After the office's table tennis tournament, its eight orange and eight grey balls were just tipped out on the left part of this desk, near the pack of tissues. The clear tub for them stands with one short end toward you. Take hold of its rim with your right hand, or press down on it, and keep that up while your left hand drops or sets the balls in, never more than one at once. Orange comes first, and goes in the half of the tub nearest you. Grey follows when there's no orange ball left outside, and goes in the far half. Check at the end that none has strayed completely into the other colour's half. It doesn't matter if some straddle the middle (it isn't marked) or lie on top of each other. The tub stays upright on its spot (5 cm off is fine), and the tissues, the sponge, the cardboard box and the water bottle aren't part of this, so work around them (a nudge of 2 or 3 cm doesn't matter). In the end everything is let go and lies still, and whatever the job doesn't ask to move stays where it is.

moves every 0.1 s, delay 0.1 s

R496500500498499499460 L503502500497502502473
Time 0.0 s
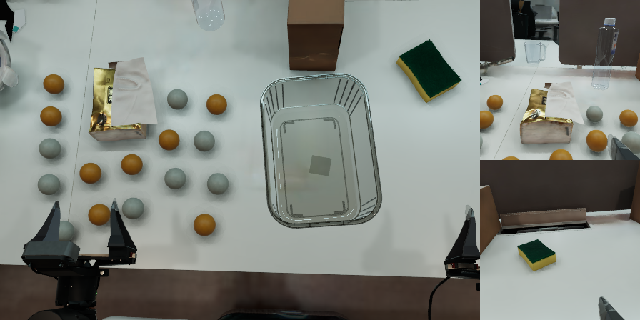C574 R580675276505505600600508495086 L427672282500501600600497500085

R492499501496497498460 L506505499493503503473
R489497501494496497460 L512507498488507506485
R486496501493494496460 L515509497485509509500
R481496502491492495469 L520512496483512510500
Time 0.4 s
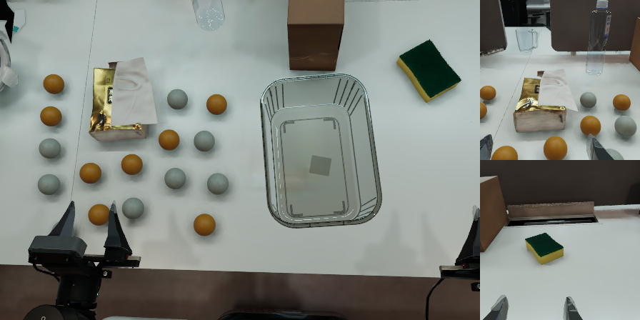C574 R576675276500511599600506500030 L430675282505512599600501495059

R477497503490490495486 L522514495482513511500
R475497503490489494500 L523514495482514511500
R475497502490488494500 L524513495482514512500
R474497502491487495500 L525511494483515512500
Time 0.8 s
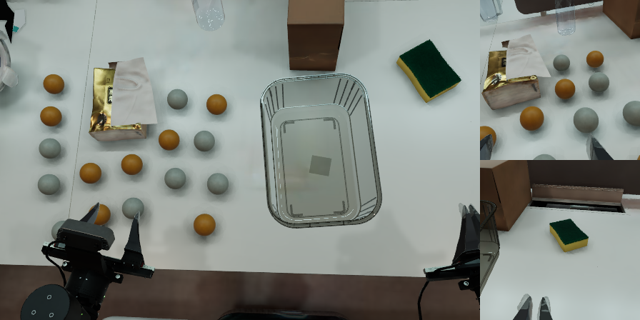C574 R567674278487525596599501513006 L439680280519536591596511475059

R473498502492485495500 L523511494484514512500
R472498502492484496500 L522511495484514512500
R472497502493484496500 L522511495484514512500
R471498501495483497500 L521511495484514512500
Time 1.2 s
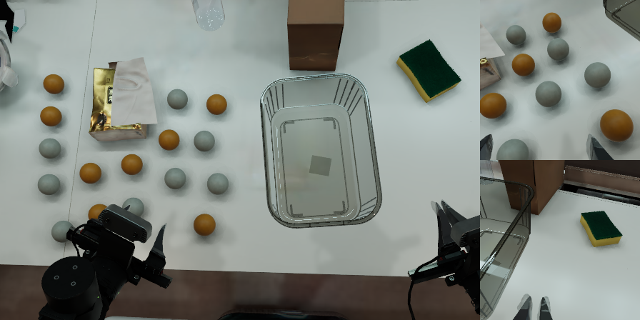C574 R557674279472537588595498531006 L449685277529559575587516453059

R471498501496482498500 L520512495484513512500
R470497501497482499500 L518512496483514512500
R470496502498482499500 L516512497483514512500
R473496502499483500500 L515513497483515511500
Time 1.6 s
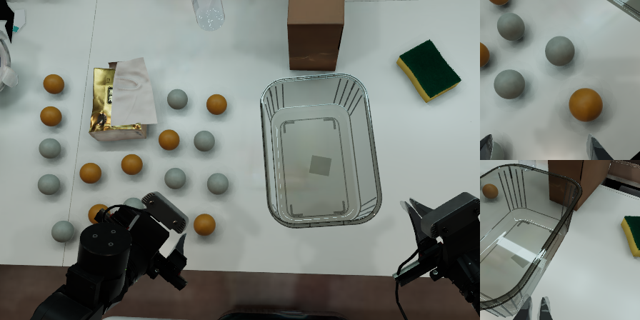C574 R547675279454544577586499552006 L457690276530579554574516435059

R475495502500484501500 L514513496483515510500
R479495501501486501500 L511513496484515508500
R482495501502488501500 L509512497485514507500
R485495501502491502500 L506510497487512506500
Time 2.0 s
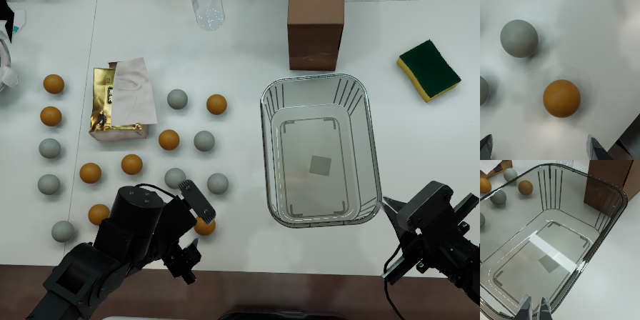C574 R538675280441547566575501566006 L462695275527591530559509420059

R487495501502492502500 L504508498489510505500
R490495501503494502500 L502506497491508503500
R491495501503494501500 L501505497493507502500
R494496501502496501500 L500502498496504501500
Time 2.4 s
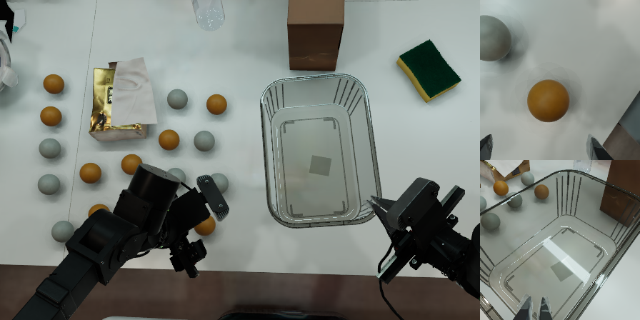C574 R534675280435545561569502572006 L464699275524596515549501413059

R496496500
R498495500 L500499498
R498495500 L500499498
R499495500 L500499498
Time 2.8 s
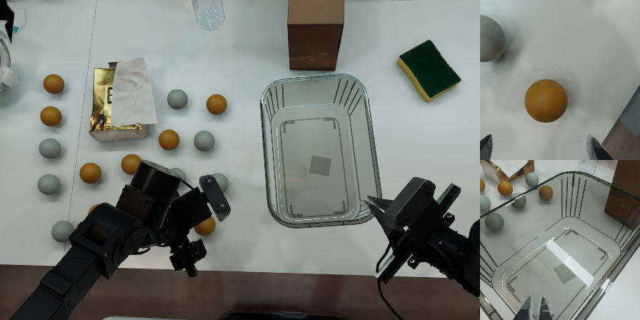C574 R533675280434545560568502574006 L464699275524596513547500412059

R499495501
R499497500
hold
hold
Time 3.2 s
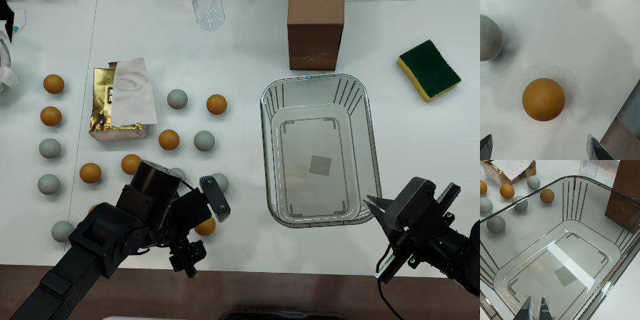C574 R533674280433544560567501574006 L464699275524596512546499411059

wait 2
R498506500
R497513499
R497518499
R499515500
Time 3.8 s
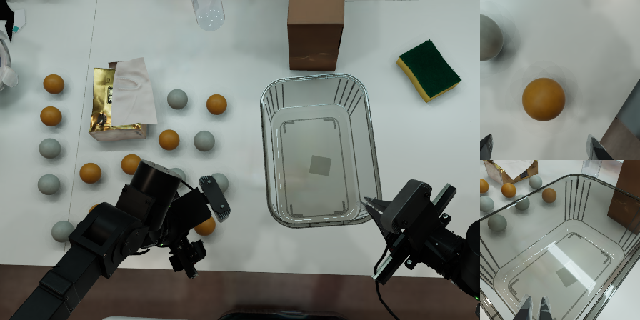C574 R532677280432543559566501575006 L464699275524596512547499411059

R500512501
R500512501
R500514501
R500514500
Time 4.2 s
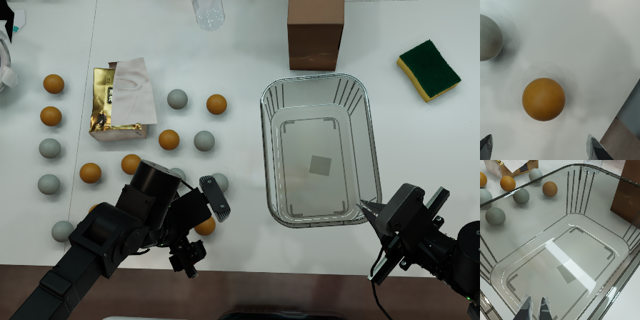C574 R532681280432543559566500575006 L464699275524596512547499411059

R501512500
R501510500
R502511499497501499500
R503511498497501499500
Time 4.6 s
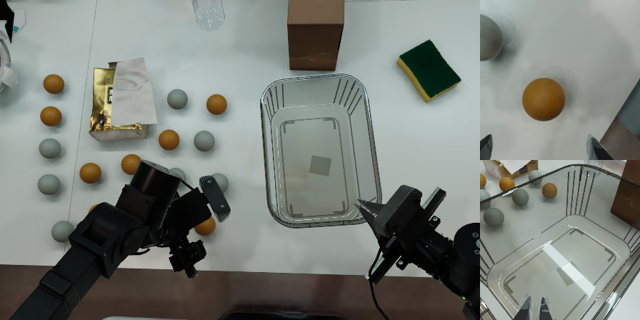C574 R531683281432541560566499575006 L464699275524596512547499411059

R503512498496501498500
R502513497496501498500
R502514497496502498500
R503514497496502498500
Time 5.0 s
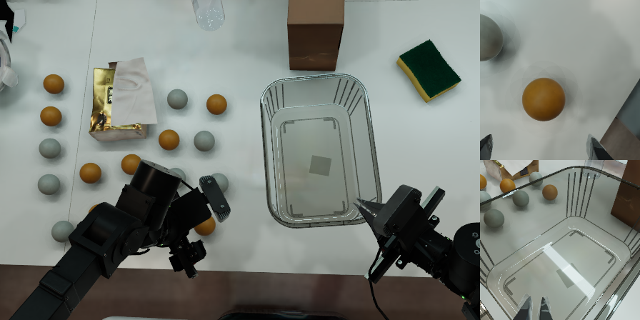C574 R531683281431540561566499575006 L464699275524596512547499411059

R504515497495502498500
R504515497495501498500
R504516497494501498500
R504517496494502497500
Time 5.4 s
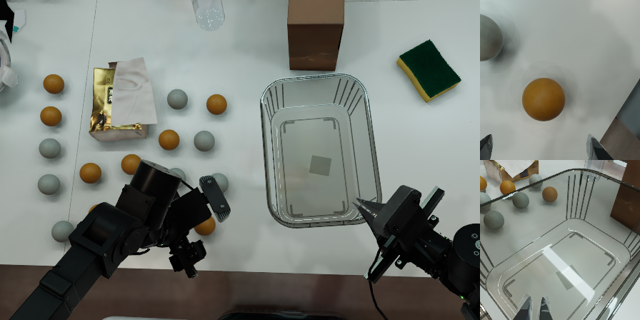C574 R531683281431539561565498576006 L464699275524596512547499411059

R504517496494502497500
R504518496494502497500
R504518496494502497500
R504518496494502497500
